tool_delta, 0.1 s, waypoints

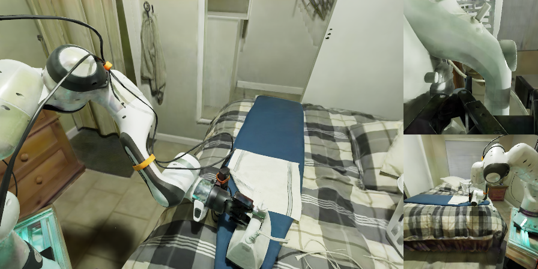R 190 568 343, 87 2 -49, 0 -100 -4, 56. Camera 714, 1 59 81, 100 -2 0

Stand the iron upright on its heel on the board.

R498502498501499500499
